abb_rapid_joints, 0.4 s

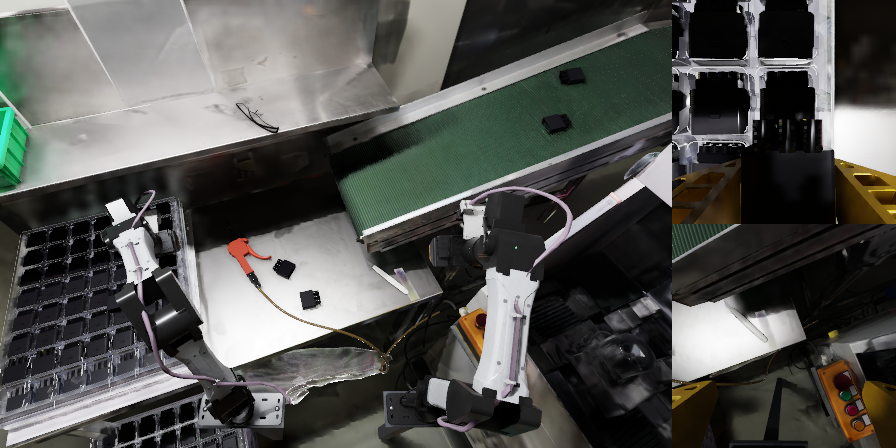R joints -13 76 99 -83 -5 -12, 274 -276 316, 50 -1 -87, 1 -100 2, 94. L joints 36 112 94 -47 8 15, 392 490 127, 41 14 -90, 33 -94 1, 49. Camera -117 21 983, 57 -2 -82, -1 -100 2
T_ROB_R: MoveAbsJ [-12.6,76.0,98.7,-83.4,-5.1,-11.9], vmax, fine, tool0;
T_ROB_R: g_MoveTo 94.0;
T_ROB_L: MoveAbsJ [36.1,111.8,93.7,-47.3,8.2,15.3], vmax, fine, tool0;
T_ROB_L: g_MoveTo 49.5;

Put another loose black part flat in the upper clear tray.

T_ROB_L: MoveAbsJ [37.0,113.1,93.1,-42.8,9.4,16.2], vmax, fine, tool0;
T_ROB_L: g_MoveTo 7.5;
